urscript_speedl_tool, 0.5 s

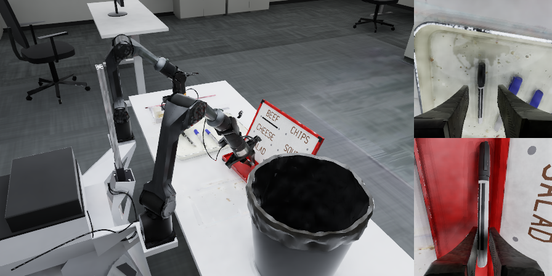R 160 788 1017, 46 86 21, 74 -50 44, 14. L -117 775 1291, 5 100 -6, 84 -1 55, 35. Camera 840, 0 55 83, 100 1 0

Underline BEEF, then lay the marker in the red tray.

speedl(in_tool([-0.003, -0.001, 0.021, 0.00, 0.01, -0.01]), a=5) # right
rq_move(221) # right
speedl(in_tool([0.001, 0.000, 0.000, 0.01, 0.01, -0.01]), a=5) # left
rq_move(163) # left
